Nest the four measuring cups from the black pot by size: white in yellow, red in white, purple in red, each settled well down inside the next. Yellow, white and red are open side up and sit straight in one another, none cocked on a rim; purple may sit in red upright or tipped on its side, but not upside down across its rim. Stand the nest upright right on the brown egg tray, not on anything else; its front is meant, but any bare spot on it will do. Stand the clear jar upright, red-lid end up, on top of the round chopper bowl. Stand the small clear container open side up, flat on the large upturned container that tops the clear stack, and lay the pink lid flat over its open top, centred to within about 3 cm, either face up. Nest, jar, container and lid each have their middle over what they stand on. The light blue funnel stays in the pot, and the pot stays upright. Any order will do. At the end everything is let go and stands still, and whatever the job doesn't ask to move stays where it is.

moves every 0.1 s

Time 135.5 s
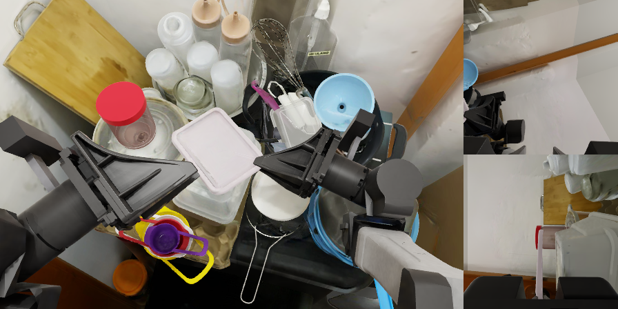C559 R506618318412492546494600506005 L488583295577484561506405468034

hold
hold
hold
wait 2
R500503500500500501495
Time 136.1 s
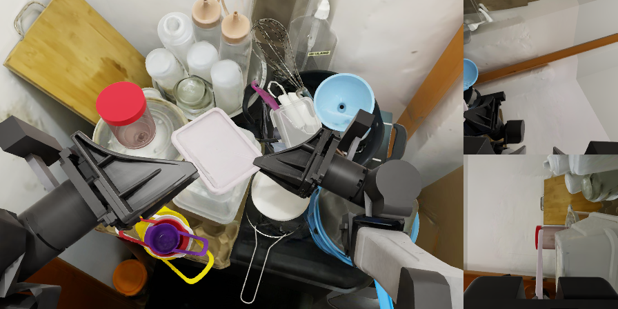C559 R506618318412492546494600507005 L488583295577484561506405468034

R501506499500501502495
R501508499
R501507499499501503495
R502505499499501503495
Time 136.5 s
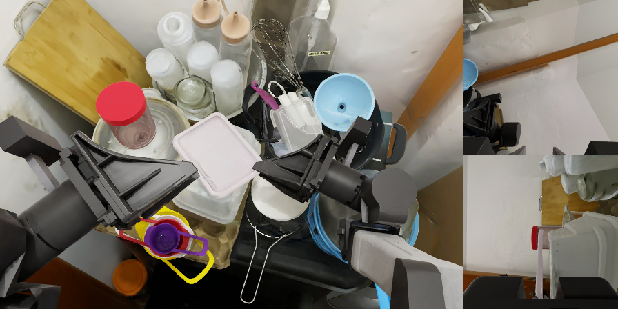C559 R506622318412490547493600507005 L488583295577484561506405468034

R502503499500501503495
R502504499499501503495
R502504500
R502504500
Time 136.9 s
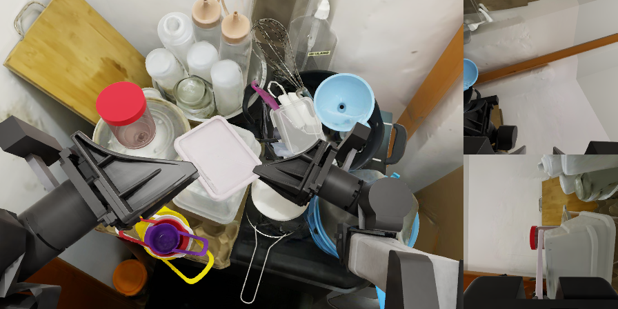C559 R506624317413489548491599507005 L488583295577484561506405468034

R502505500
R501507500
R501509500
R501508500497500502495
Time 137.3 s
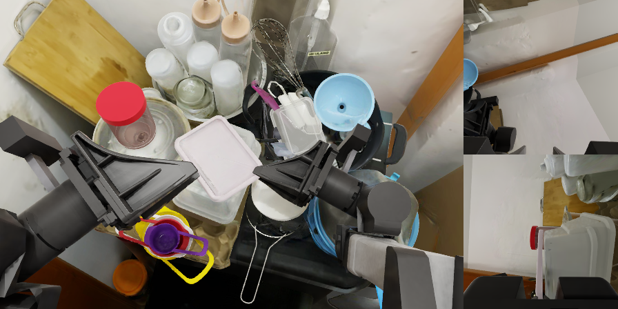C559 R506624317413487548491599511005 L488583295577484561506405468034

R501507500496499502495
R501507500495499501495
R501507500495499501495
R500500500500500500495
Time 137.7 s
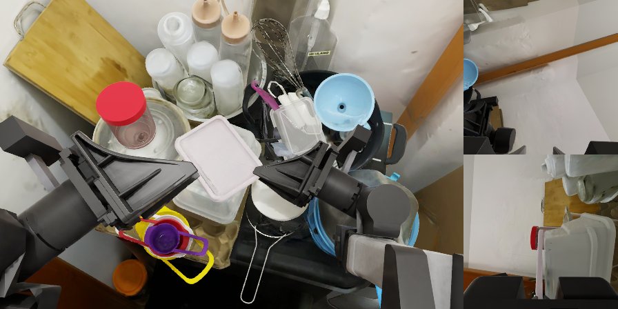C559 R506624317414486548490599511005 L488583295577484561506405468034

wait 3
R500500500500500500520
R500500500500500500520
R500500500500500500518
hold
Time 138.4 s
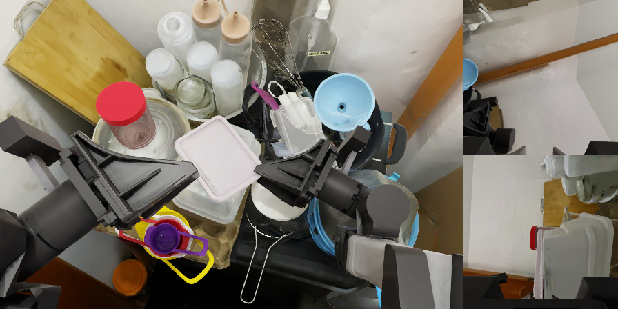C559 R506625317414487548491599511025 L488583295577484561506405468034

hold
hold
R500498500
R500498500
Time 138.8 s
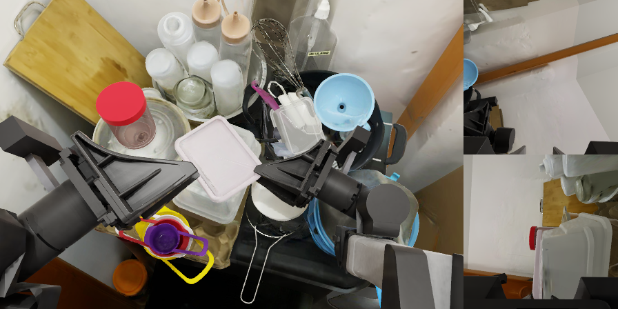C559 R506625318414487549491599510025 L488583295577484561506405468034

R503498499500500499500
R505498498
R511497495500501497500
R516496491500501496500
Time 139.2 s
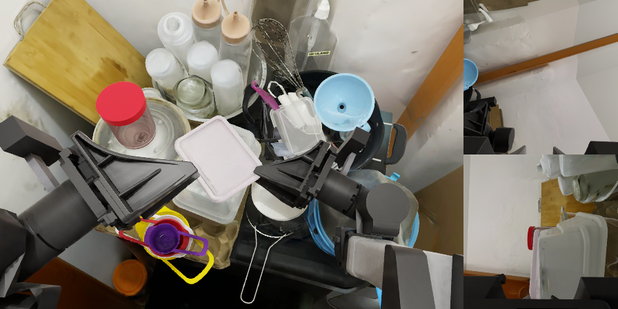C559 R507626317414489549491599508025 L488583295577484561506405468034

R520493492501502494500
R524489495503503493500
R524486504505506490500
R523485511506507487500
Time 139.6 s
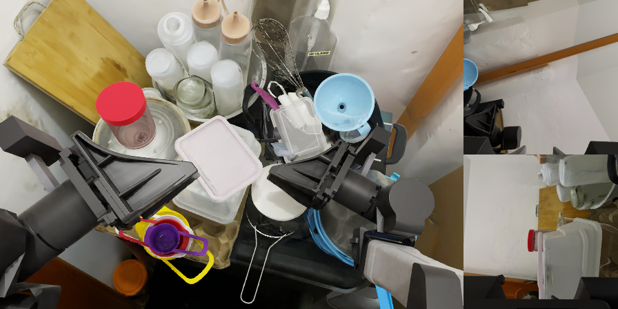C559 R513624317415493553499599510025 L488583295577484561506405468034

R523484513506508484500
R524483514507508481500
R524485516507509479500
R522490518506510477500
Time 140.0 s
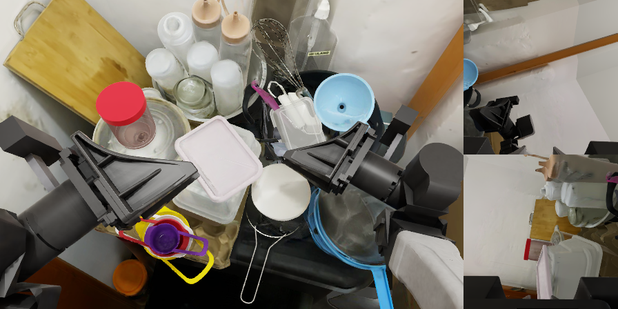C559 R519618321419503559517597518025 L488583295577484561506405468034

R519499528506513474540
R517506537506515472540
R515514548506517466536
R513519556507518462514
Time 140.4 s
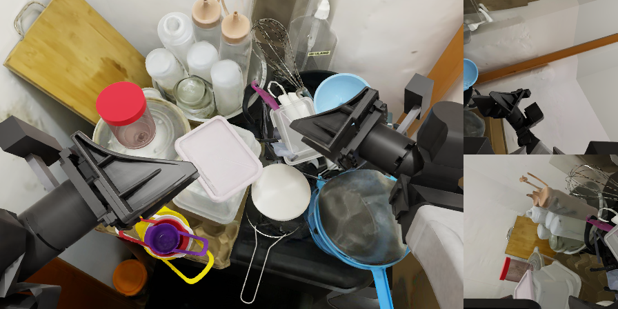C559 R524616334432518571546586522071 L488583295577484561506405468034

R511527557505516457505
R514537554502515454500
R521540544499514451500
R526538536497512448500
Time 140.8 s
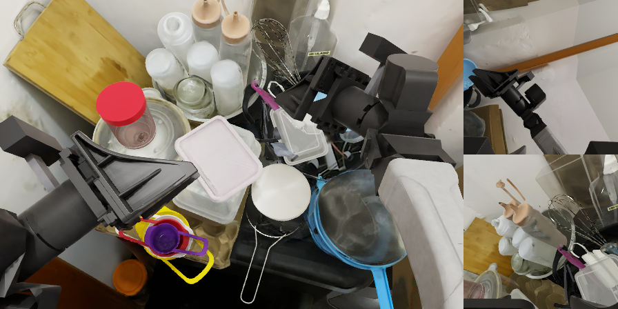C559 R524622350453537580580556520073 L488583295577484561506405468034

R529531526496509446500
R530526520494506444500
R531521510492503444500
R531519503489500444500
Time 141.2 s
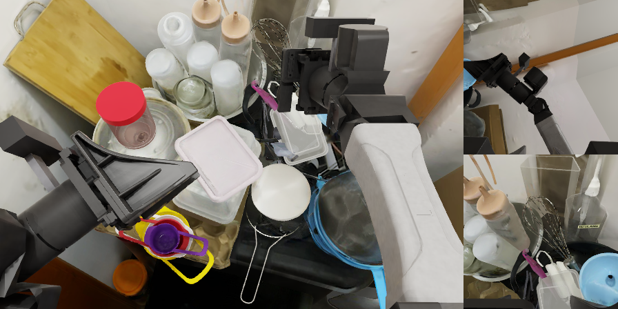C559 R528626358481555581598508517073 L488583295577484561506405468034

R528522498488500453500
R524525498489500461500
R519529499491501474500
R514530503494501484500
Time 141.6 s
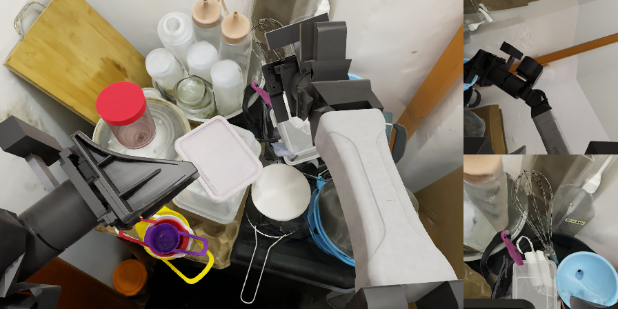C559 R531632358501565576595475520073 L488583295577484561506405468034

R510522505497501492500
R506513507499501496500
R503508506
R502506506
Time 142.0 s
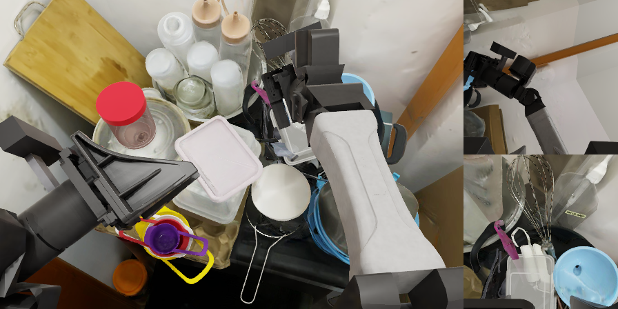C559 R533636358504567574594471521073 L488583295577484561506405468034

R502504506
R501502506
R501503506
R501502506
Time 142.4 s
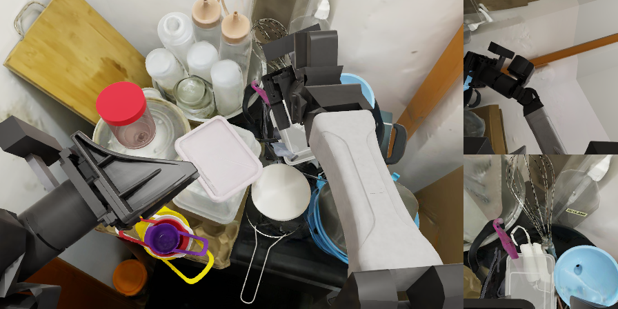C559 R533637358505568573593471521073 L488583295577484561506405468034

R501498505
R501495505
R500492504503500500500
R500494503
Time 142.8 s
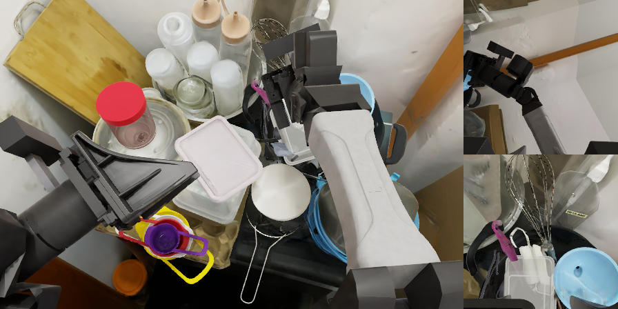C559 R533637360505567574593471520073 L488583295577484561506405468034

R501497501
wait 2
R498499503502500501500
R496500506504500501500
R492501512506499502500
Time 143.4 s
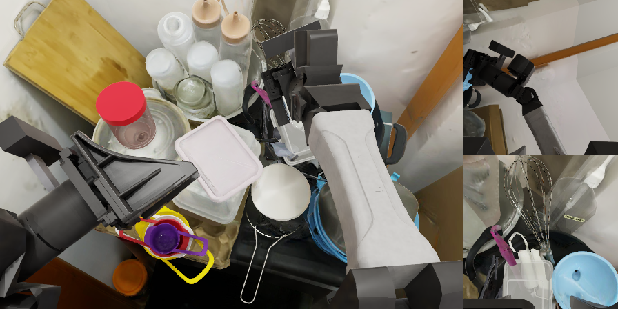C559 R533636361505564576593470519073 L488583295577484561506405468034

R489504515508499503500
R487509517508498503500
R485514517507497503500
R484516518506497503500
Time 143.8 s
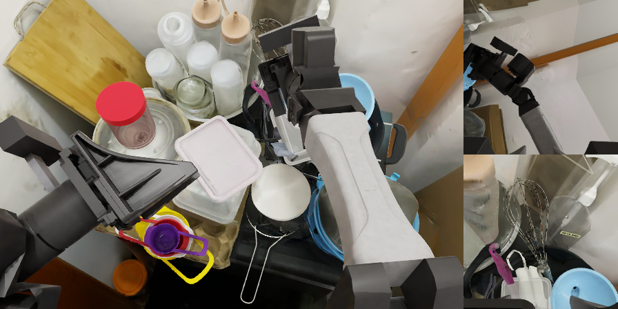C559 R531634367503556583594469517073 L488583295577484561506405468034

R484517518506496503500
R484517518506496503500
R485516518506496503500
R485515517506496503500
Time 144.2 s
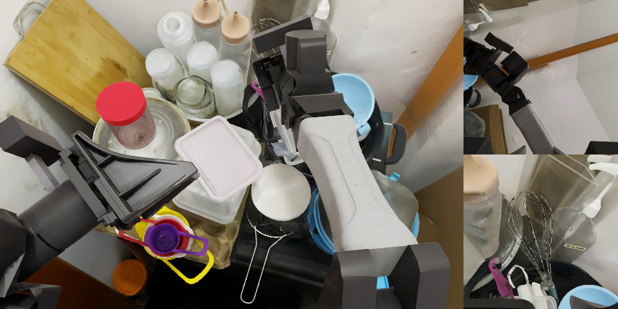C559 R529636373501549587594469516073 L488583295577484561506405468034

R485515517506496503500
R488516512504496503500
R491518507503496503500
R495520502501497502500
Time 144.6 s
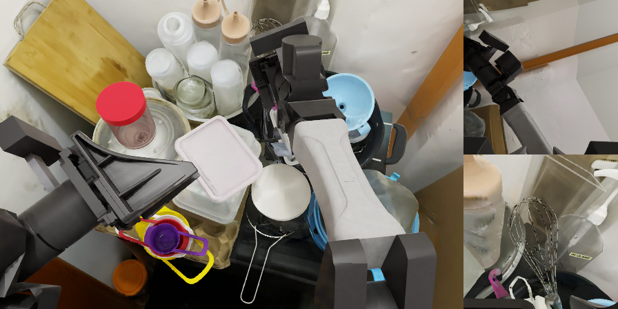C559 R527638377498543590594469516073 L488583295577484561506405468034

R498525497
R501528494497499501500
R502528493497499501500
R502519495
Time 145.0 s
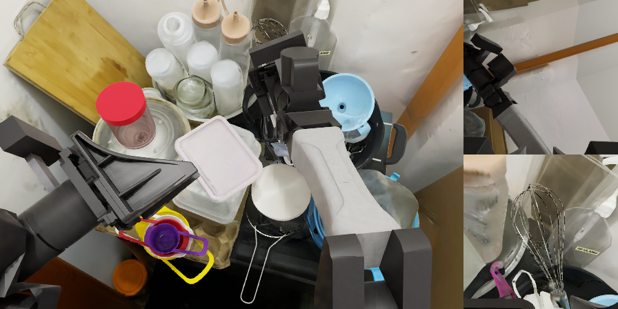C559 R526644376498544590594470517073 L488583295577484561506405468034

R501517495
R501515495
R501516494
R503516494
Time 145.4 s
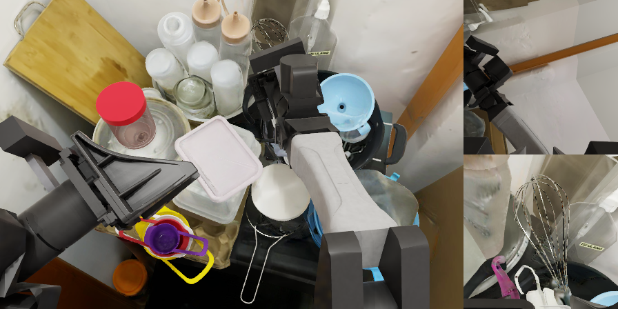C559 R526647376497544590594470518073 L488583295577484561506405468034

R504514494
R504512494
R505511494
R505510494
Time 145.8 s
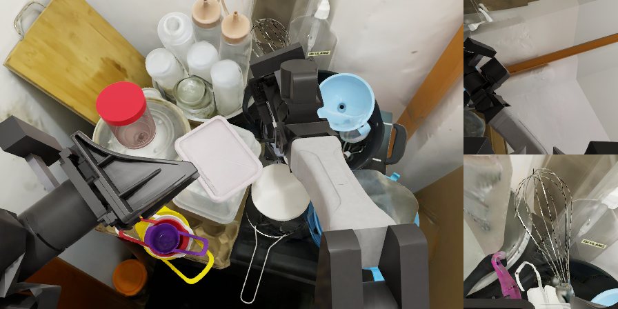C559 R527649376497543590594470518073 L488583295577484561506405468034

R504509494
R503509493497499501500
R503509493496499501500
R503509493496499501500
R503509493496499501500
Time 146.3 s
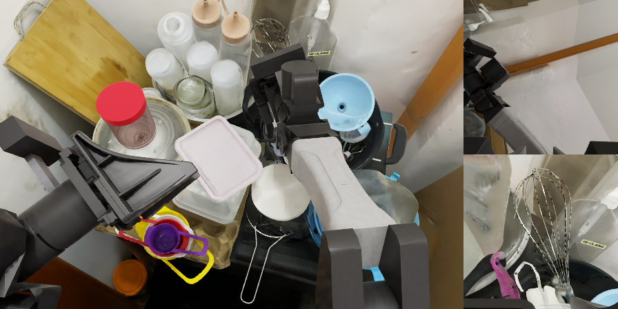C559 R527649376497543590594470518073 L488583295577484561506405468034

R503509493496499501500
R503509493497500501500
R502508493497500501500
R499507493497500501500
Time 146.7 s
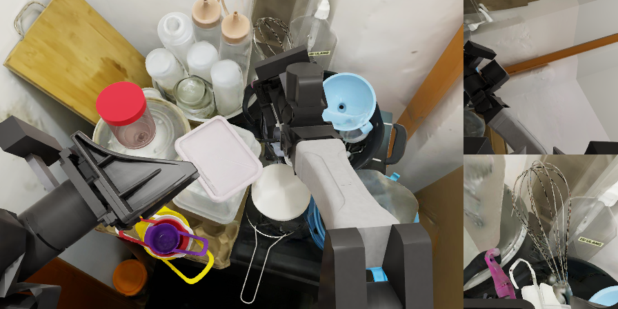C559 R529650376497542590594469517073 L488583295577484561506405468034

R496505494496499501500
R496505495497499501500
R496505495497500501500
R497505495497500501500
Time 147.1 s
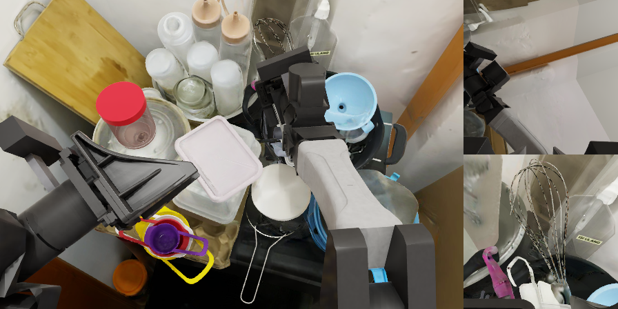C559 R530650375497543590594470518073 L488583295577484561506405468034

R497505496497500501500
R497505497
R497505498
R498505498
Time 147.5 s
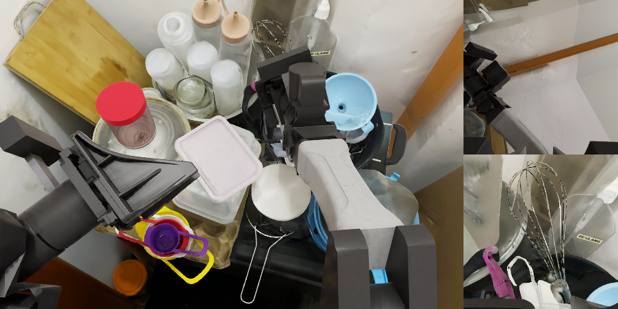C559 R529650375497544590594470518073 L488583295577484561506405468034

R498505498
R498505498
R498499500
R498494501500500500500
R498489500499501500500
R499485500499503500500
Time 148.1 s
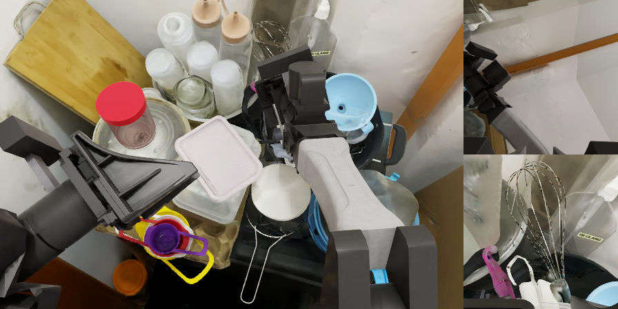C559 R529650374497546589594471518073 L488583295577484561506405468034

R500481498499505501500
R502477496499507501500
R503477497500507501500
R504478498501506501500
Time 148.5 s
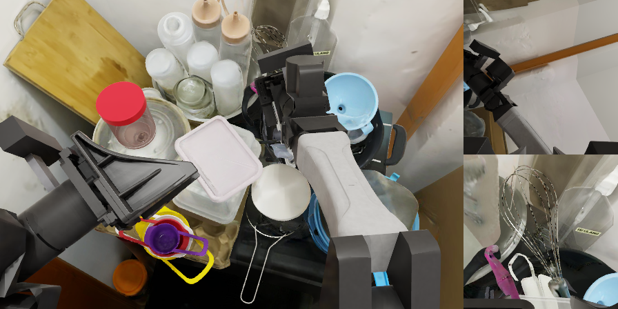C559 R529648371500551586595474515073 L488583295577484561506405468034

R504480502503504500500
R504482504504503500500
R503483506505502499500
R503483507505501499500
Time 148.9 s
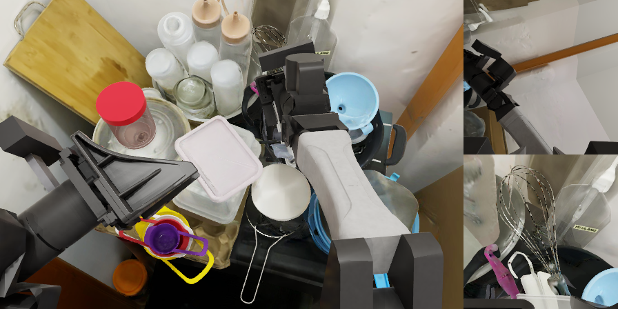C559 R529647371501552585596475514073 L488583295577484561506405468034

R503483507505501499500
R503483507505501499500
R502483507505501499500
R502484507506501499500
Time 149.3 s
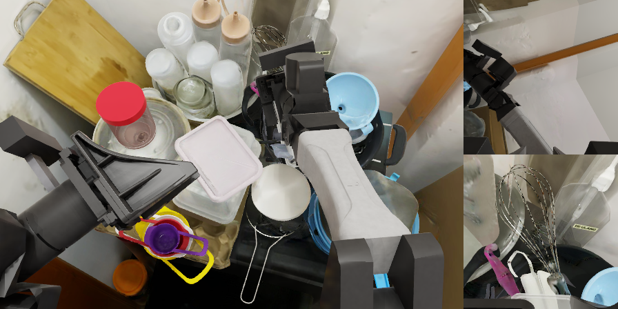C559 R529647370502553585596475513073 L488583295577484561506405468034

R502484507506501499500
R502484508506500499500
R502485508506500499500
R501485508506500499500
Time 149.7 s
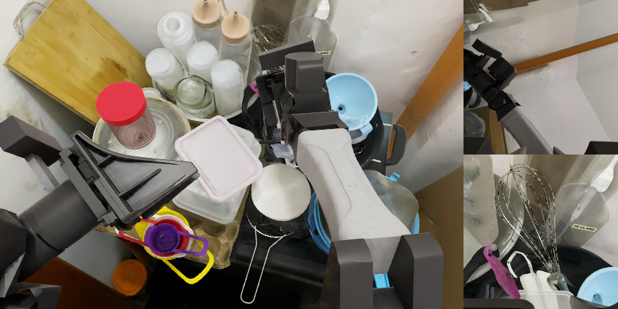C559 R530647370502552585596475513073 L488583295577484561506405468034

R501486507506500499500
R501487506505500500500
R501490504503500500500
R500493502
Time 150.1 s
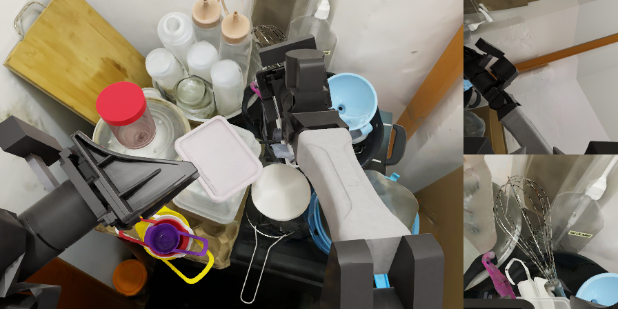C559 R530644372503549587596475511073 L488583295577484561506405468034

R500496501
hold
R501502499
R501503499
R501503499
R500503499
R500503499
R500502499
R501503499
R501505500500499500500
R501508502
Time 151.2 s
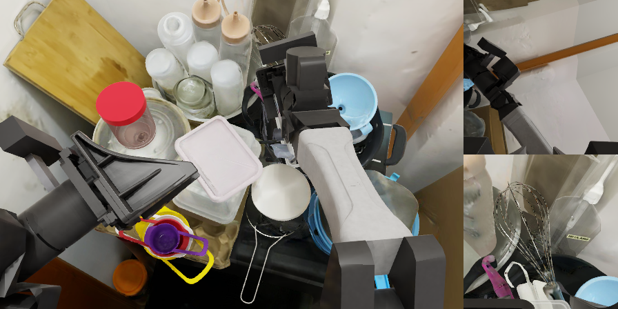C559 R530643372503548588596474511073 L488583295577484561506405468034

R501509503501499500500
R502512504
R502515504501499500500
R502519503
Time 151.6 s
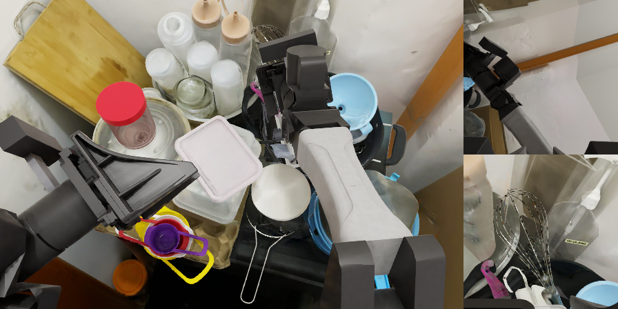C559 R530641374502545589596474511073 L488583295577484561506405468034

R502523502
R503529501498499500500
R502531499
R502534498496499500500
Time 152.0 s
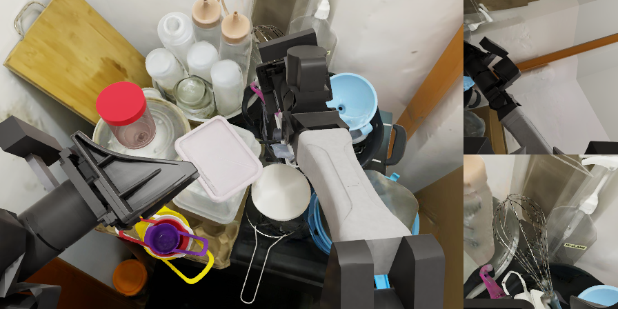C559 R530641375502543590596473510073 L488583295577484561506405468034

R502535497496499500500
R503535496496499500500
R504536495496499500500
R504534495496499500500
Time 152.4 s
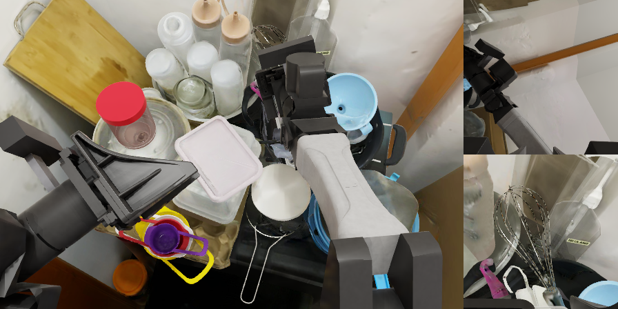C559 R530644374502543590596473511073 L488583295577484561506405468034

R505531495496499501500
R506528496497500501500
R506528495
R506526496
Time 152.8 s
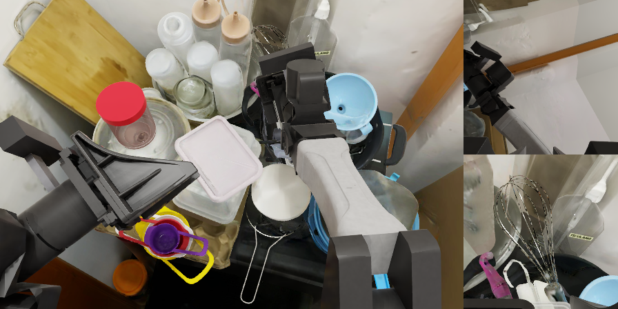C559 R530647373502544590596473511073 L488583295577484561506405468034

R505523496497500500500
R505519498
R504519498
R505519497497500501500
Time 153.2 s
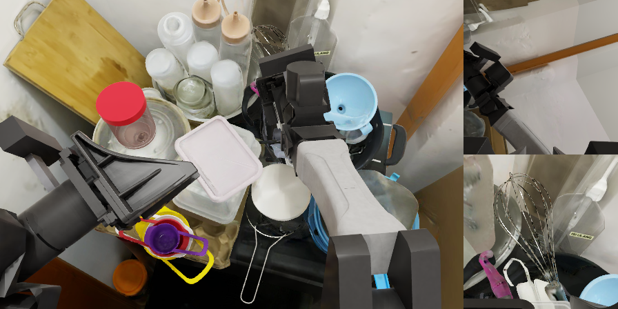C559 R530647373502543590596473511073 L488583295577484561506405468034

R505520497497500501500
R504519497497500500500
R503516498
R500513498
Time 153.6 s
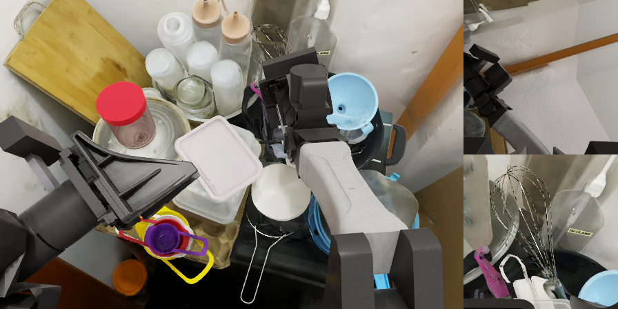C559 R531649373502543590596473511073 L488583295577484561506405468034

R499513498
R499513498
R499512498497500500500
R499512497497500500500
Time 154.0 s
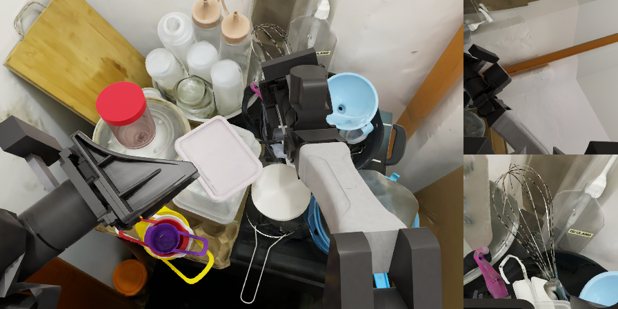C559 R531649373502543590596472511073 L488583295577484561506405468034

R499511497496500501500
R499511497496500501500
R500500500500500500500
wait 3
R501501499
R502503499
R503504498
R503505498
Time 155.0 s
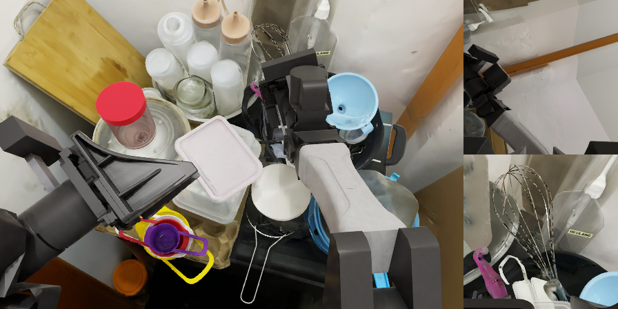C559 R532649373502542591595472511073 L488583295577484561506405468034

R504506497
R504507496
R504508495
R504510494
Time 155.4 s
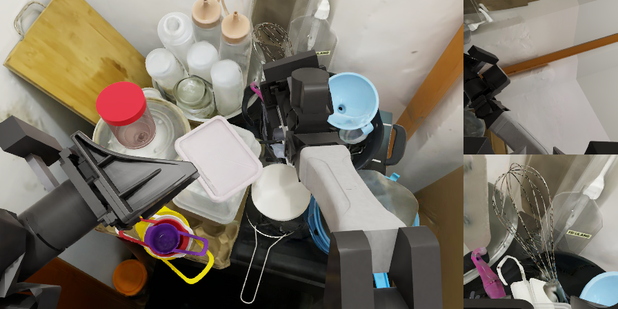C559 R532649374502540592595472510074 L488583295577484561506405468034

R500500500500500500500
hold
hold
hold
R500500500500500500495
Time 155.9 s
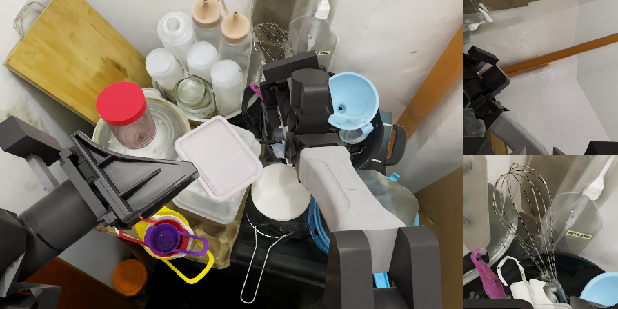C559 R532649374502539592595472510074 L488583295577484561506405468034

R500500500500500500495
R500500500500500500495
R501500500500500500506
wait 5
R500499500
R499498500
R497496501
R495493502
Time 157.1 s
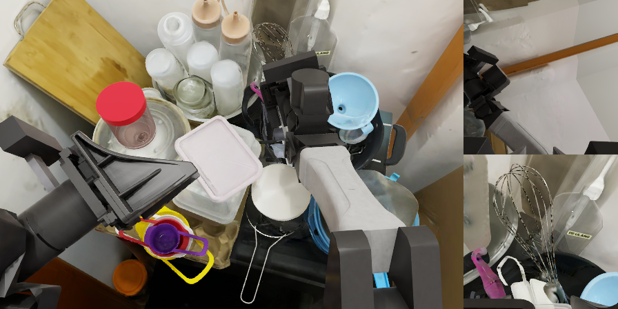C559 R532649374502540592595472511073 L488583295577484561506405468034

R492491503500499499500
R489490504500499498500
R489487505501499497500
R487484505502498497500
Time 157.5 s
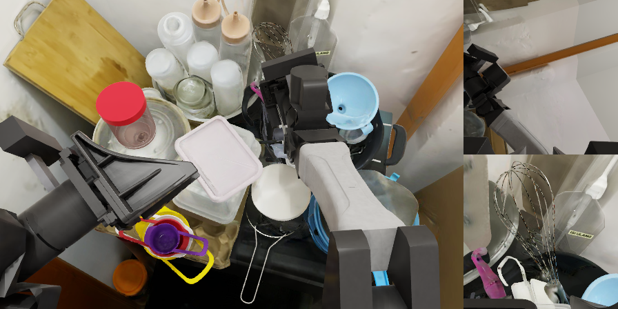C559 R532649374502542591595471512071 L488583295577484561506405468034

R485480505503498497500
R483476505504497497506
R483470505505496497500
R483464505506496498500
